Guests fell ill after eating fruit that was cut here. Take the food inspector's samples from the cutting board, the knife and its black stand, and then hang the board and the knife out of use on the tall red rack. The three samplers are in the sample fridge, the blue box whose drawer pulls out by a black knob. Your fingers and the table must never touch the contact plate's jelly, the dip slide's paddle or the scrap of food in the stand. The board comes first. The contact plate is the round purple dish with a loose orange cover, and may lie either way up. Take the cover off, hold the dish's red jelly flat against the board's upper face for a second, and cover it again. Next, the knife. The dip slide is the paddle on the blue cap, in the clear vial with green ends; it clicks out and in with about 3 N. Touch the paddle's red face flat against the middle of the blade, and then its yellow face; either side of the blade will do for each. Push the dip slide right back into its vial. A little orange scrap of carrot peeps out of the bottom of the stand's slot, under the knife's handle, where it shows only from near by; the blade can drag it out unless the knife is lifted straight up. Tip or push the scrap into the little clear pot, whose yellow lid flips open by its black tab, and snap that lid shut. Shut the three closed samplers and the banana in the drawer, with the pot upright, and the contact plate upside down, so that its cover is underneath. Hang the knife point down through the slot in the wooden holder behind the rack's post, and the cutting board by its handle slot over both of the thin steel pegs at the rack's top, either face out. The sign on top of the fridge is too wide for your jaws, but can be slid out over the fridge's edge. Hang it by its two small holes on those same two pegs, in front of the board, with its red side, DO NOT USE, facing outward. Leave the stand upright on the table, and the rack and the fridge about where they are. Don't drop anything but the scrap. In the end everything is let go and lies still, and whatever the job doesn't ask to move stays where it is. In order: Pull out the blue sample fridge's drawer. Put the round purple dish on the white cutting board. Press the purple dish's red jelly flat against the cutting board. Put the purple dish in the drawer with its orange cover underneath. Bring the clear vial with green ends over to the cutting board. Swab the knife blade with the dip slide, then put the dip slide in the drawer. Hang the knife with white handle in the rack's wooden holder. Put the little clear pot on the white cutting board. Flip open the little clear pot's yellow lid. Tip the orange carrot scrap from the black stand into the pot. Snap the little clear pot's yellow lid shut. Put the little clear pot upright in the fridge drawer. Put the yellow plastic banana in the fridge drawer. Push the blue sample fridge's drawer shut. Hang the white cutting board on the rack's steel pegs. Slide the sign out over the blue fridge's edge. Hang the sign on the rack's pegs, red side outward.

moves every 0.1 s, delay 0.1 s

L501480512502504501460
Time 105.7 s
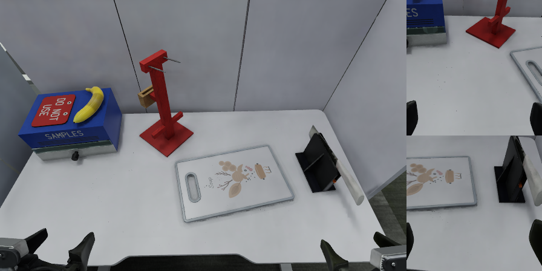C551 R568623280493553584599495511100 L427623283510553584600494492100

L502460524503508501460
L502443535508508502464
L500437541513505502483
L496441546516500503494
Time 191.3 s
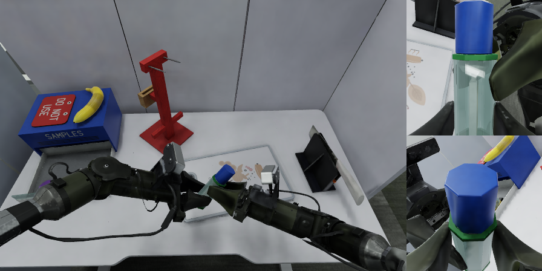C551 R500618306411508544538566565033 L498624303586551507523475406033

R500499502501501500467
R500499502501501500467
R501500502
hold
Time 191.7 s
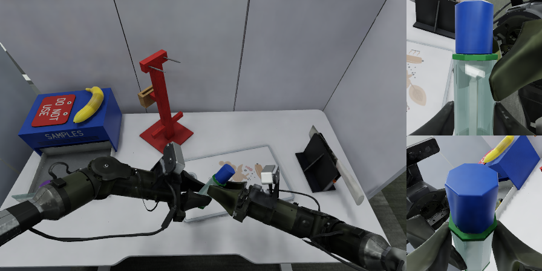C551 R500618307411507544538565566033 L498624304586551507523475406033

hold
hold
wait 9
L500501499499500500516
L500501499499500500516
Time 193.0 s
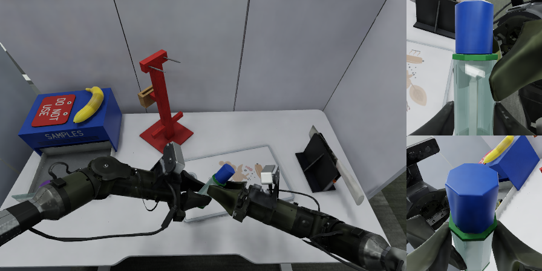C551 R500618307411507545538565566033 L498624304586551507523475406034

L500500499500500500513
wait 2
L499501502
L499501502
L486494500499499500500
L473487499498499501500
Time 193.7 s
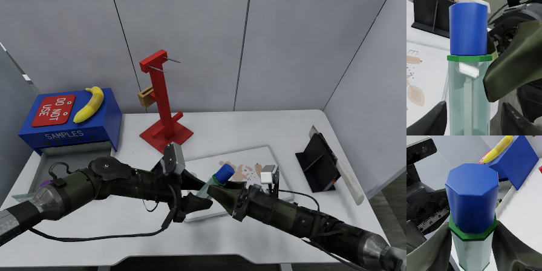C551 R500619307411508545539565565033 L498623303586551507522474406047

L463481497497499501500
R497511497505497494490 L470487495491497501500
R495522493510495488490 L480495495485494500500
R493533490514492483490 L489501496481491500500
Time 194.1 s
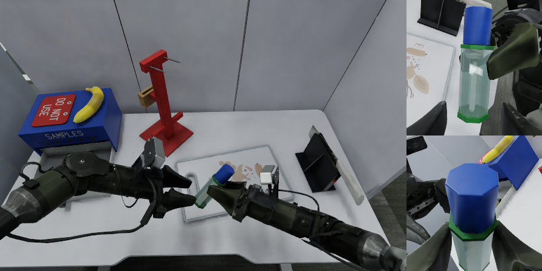C551 R500620307411509544540563567033 L489619303586551506526468409047

R491538488515490481490 L493505497479490500500
R491538488515488481490 L494508497478489500500
R490538487515487482490 L495509498478489500500
R491538486515486483490 L496509498477489500500
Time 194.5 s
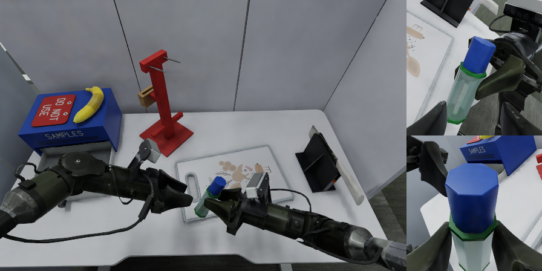C551 R497632304410523537543540581033 L487621302585552504536446424047

R491537486516485484490 L496509498477489500500
R490536486516484485490 L496510498476489500500
R490536485516483486490 L496511499476489500500
R489535486515482488490 L497510499476489500500
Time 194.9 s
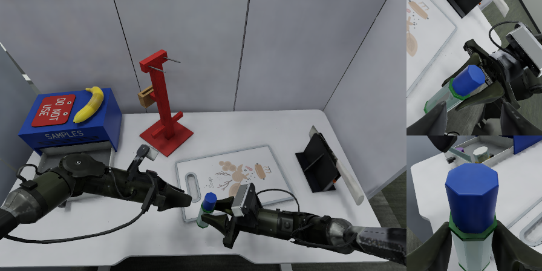C551 R495644301410534529537521590033 L486623301585553502544431442047

R489534487516482489490 L497510499477489500500
R490536489512485493490 L497509499477489500500
R492538491509489496490 L496510499477489500500
R494526495505493499490 L497507499483492500500
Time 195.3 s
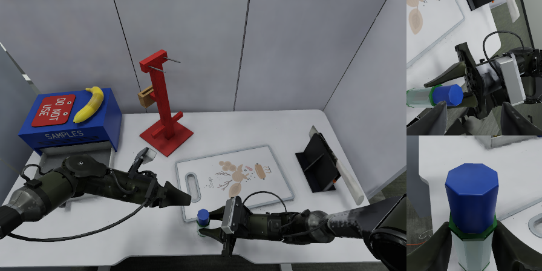C551 R493659297411543517520504598033 L485626301585553499550419470047

R496515498503497501490 L497507499483492500500
R497510500 L498508499482491500500
R497505500 L497509499478490501500
R497502500 L497510498477489501500
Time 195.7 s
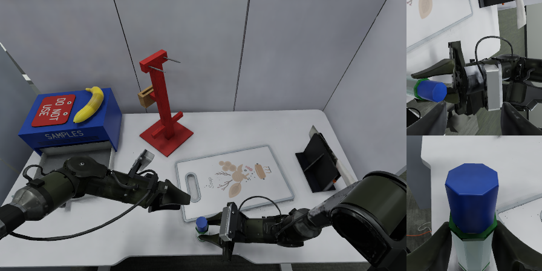C551 R492664296411544516518501598033 L485628301585553497552415490047

R497499500 L497509498477489501500
R498498499 L496510498477489501500
R498498499 L496510499476489501500
R498498499 L497510498476489501500
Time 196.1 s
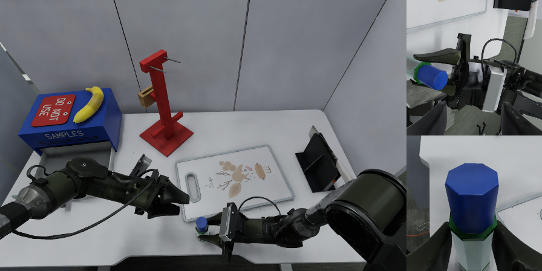C551 R492664297411543516518501598033 L484630300585553495553417515047

R498498499 L497509498476489501500
L497509498477489501500
L496509498477489501500
L496509498476489501500
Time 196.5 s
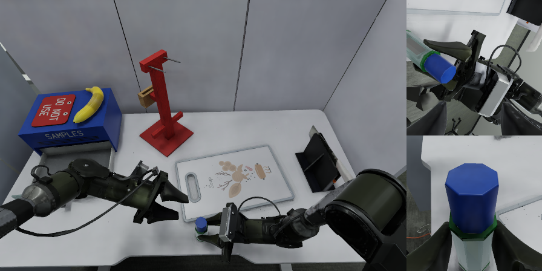C551 R492664296411542516518501598033 L483633300585553492550426545047

L497509498476489501500
L497509498476489501500
L497509498476489502500
L497509498476489502500
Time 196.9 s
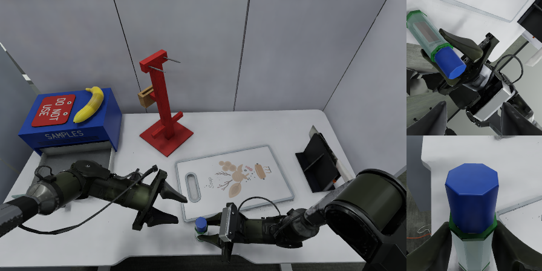C551 R492664296411542516518501598033 L482635300585552490545439565047

L497509498476489502500
L496509497476489502500
L496509497476489502500
L497509497476489502500
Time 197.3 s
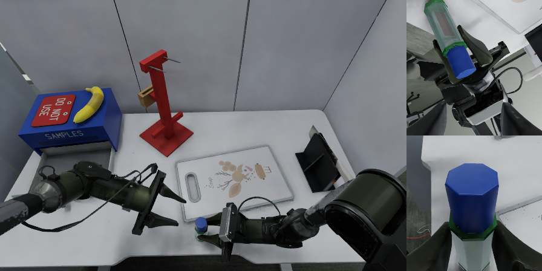C551 R492664296411542516518501598033 L481638299585552487536462585047

L497509498476489502500
L497508498476489502500
L498509497476489502500
L499511497476489502500
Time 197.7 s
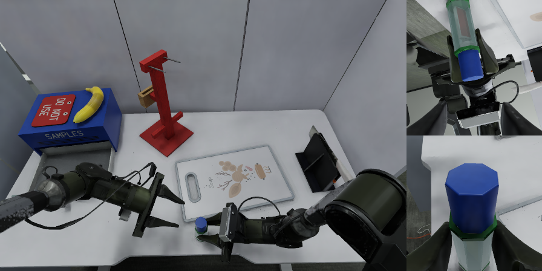C551 R492664296411542516518501598033 L481640299585551486527482595047

L503513497483492501500
L506513497491496500500
L507512498496498500500
L507511499
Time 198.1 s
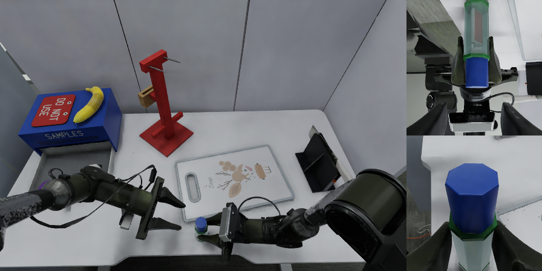C551 R492664296411542516518501598033 L482644298586549484518500598047

L506510499
L505510499
L505510498
L505510498
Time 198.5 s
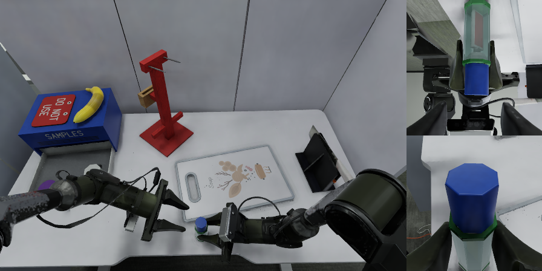C551 R492664296411542516518501598033 L484646298586549484518500598047

L504508498
L502506499
L500504499
L499504499
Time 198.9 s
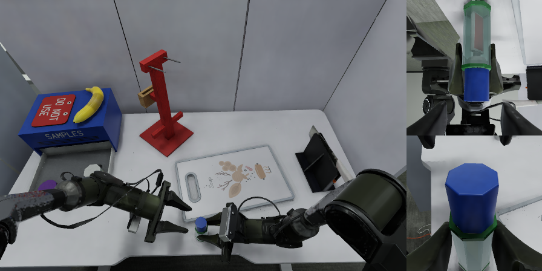C551 R492664296411542516518501598033 L485647298586549485517500598047

L499504499
L499503499
L499503499
L499502499
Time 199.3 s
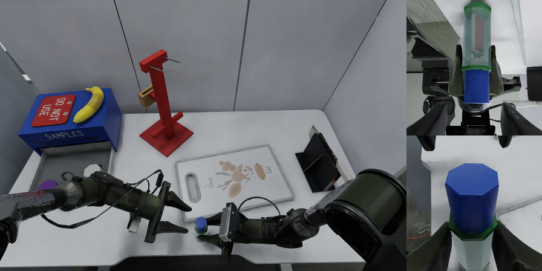C551 R492664296411542516518501598033 L485648297586549484518500598047

hold
hold
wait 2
L507504500
L512508499500500501500
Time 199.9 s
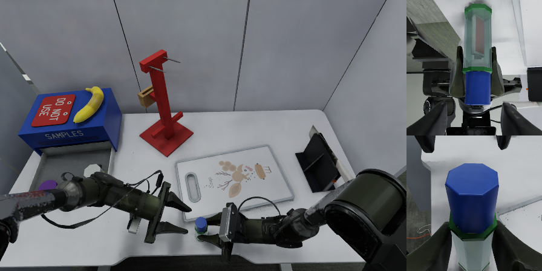C551 R492664296411542516518501598033 L485648297586549484518500598047

L515509500
L514507501501499501500
L512505502
L510503502
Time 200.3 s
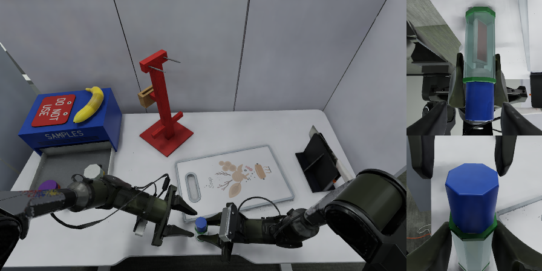C551 R492664296411542516518501598033 L489652296585551484518501598047

L509502502
L509502503
L509502503
L509501503
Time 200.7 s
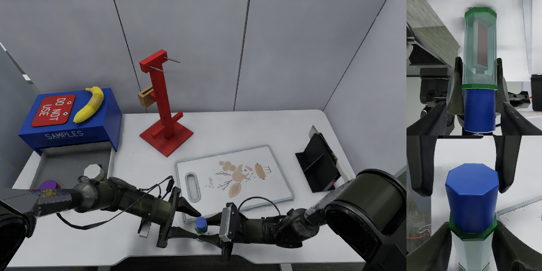C551 R492664296411542516518501598033 L492654296584551484518501598047

L507499504
L505497504
L503497504501500500491
L503497503501500500491
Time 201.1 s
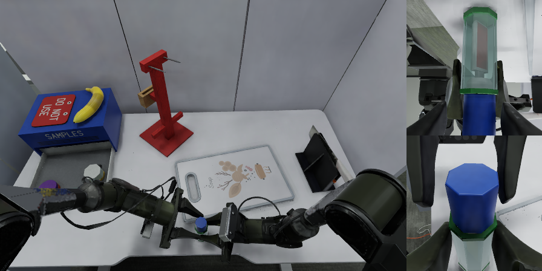C551 R492664296411542516518501598033 L493654296584552484518501598044

L502497503501500500482
L502497502501500499482
L501497502501500499482
L501498501500500500482
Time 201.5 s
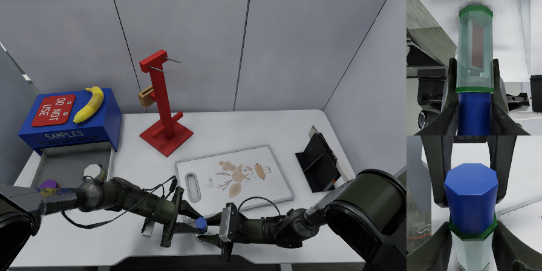C551 R492664296411542516518501598033 L493654296584552485518500598028

L501498501500500500491
L501498501500500500491
L501498500501500499491
hold
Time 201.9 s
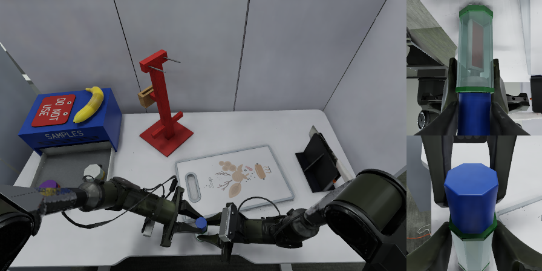C551 R492664296411542516518501598033 L493654296584552484518500598028

hold
hold
hold
hold
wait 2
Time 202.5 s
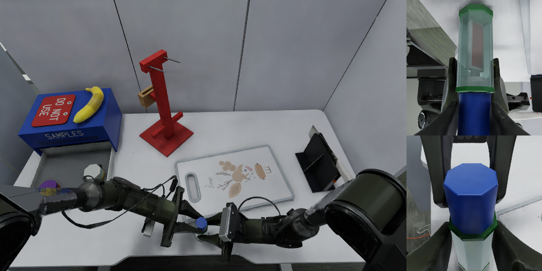C551 R492664296411542516518501598033 L493654297584552485518500598028

L500494500
L500489500
L500478500
R501502499 L500469499
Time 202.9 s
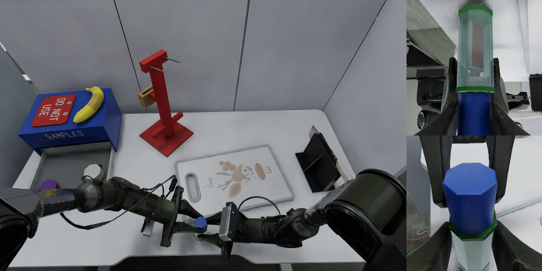C551 R491663297410541516518501598033 L493652297584553486517499598028

R502503499 L501459499
R501503499 L500458498
R501502499 L499457498
L499456498498501502490
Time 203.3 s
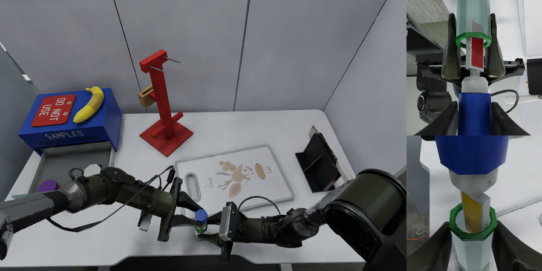C551 R492663297411542516518501598033 L494640297585551486517498598028

L499471498
L498487498498500502490
L498500498
L498503499
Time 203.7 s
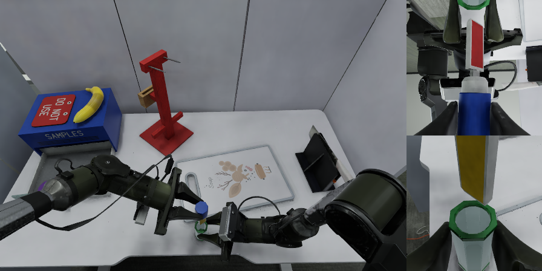C551 R492664297411542516518501598033 L494630297585550486517499599028

L498503499
L498503499
L498502499
L499502500
hold
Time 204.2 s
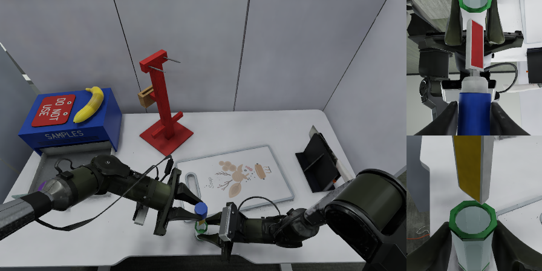C551 R492664297411542516518501598033 L494631297585551485517499598028

hold
hold
R500500500500500500517
R500500500500500500517
R500500500500500500515
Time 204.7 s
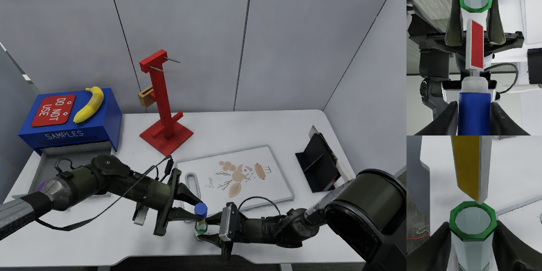C551 R492664297411542516518501598040 L494631297584551485518499598028

hold
hold
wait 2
R519488498501501500500
R538475496502501499500
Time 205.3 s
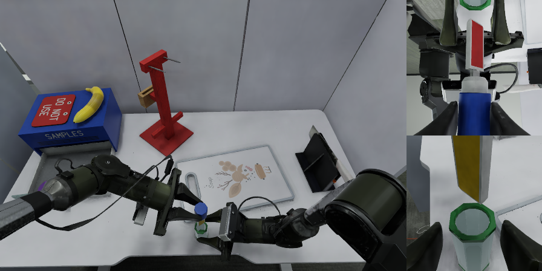C551 R492663296411542516518501598048 L494631297584551485518499598028

R545472502508506497500
R543477508512509494500
R536482516516513492500
R534484520518514491500
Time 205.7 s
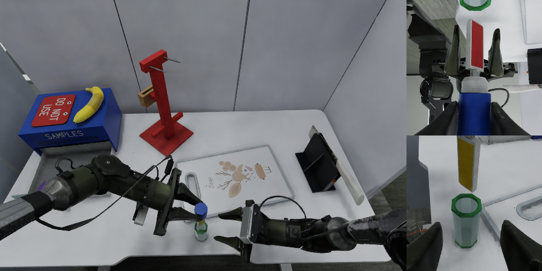C551 R506654297414543527525490596048 L494631297584552485518500598028

R533485521519515491500
R535485523519516491500
R536485523518517490500
R537484523517518490500
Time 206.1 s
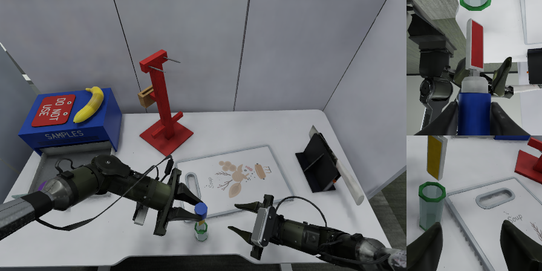C551 R515649302422543546535470589048 L494631297584552485518500598028

R540484523516518490500
R542484523515519490500
R543484522512519489500
R544484521510520489500
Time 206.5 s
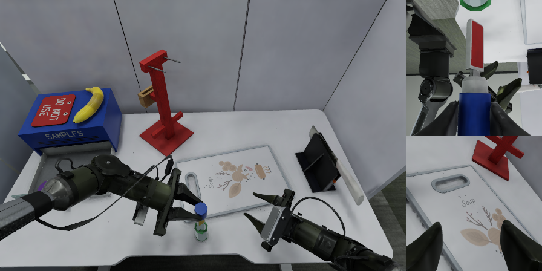C551 R526644308437540566546450574048 L494631297584552485518500598028

R534488515506516492500
R534487515505516493500
R536484516505517493500
R533484515504515494500
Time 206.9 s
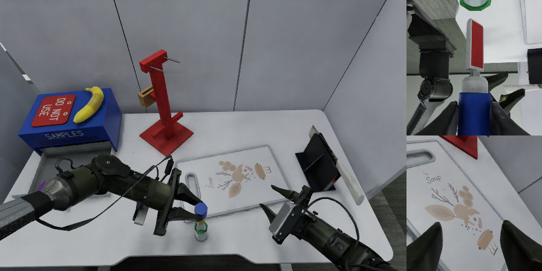C551 R538641312454541579552440561048 L494631297584552485518500598028

R536484514501516495500
R539484513499518495500
R535485511498515496500
R537487509495516496500
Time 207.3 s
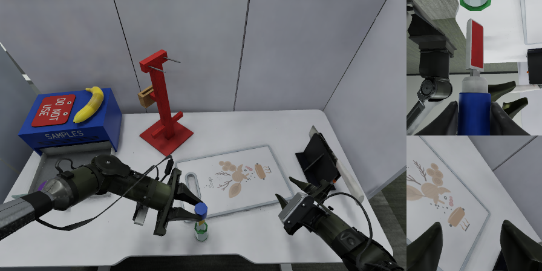C551 R549637316471543586557436551048 L494631297584552485518500598028

R541487508493518497500
R534488506494515498500
R535489504491515501500
R538490502489516502500
